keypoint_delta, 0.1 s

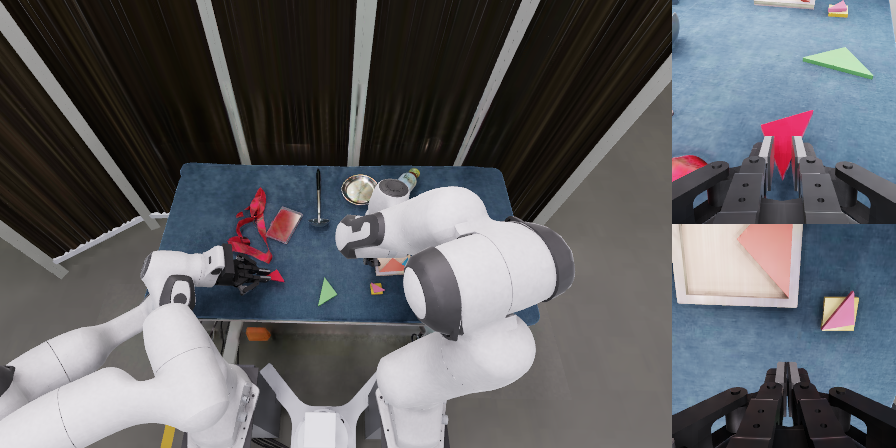R 106 1031 522, -10 99 -6, 12 -5 -99, 1. L -205 1073 487, 80 58 19, 23 0 -97, 13. Camera 1127, 1 85 53, 100 -1 0

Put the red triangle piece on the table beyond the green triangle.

R532506508493498490497498500 L498518474496500514502500488
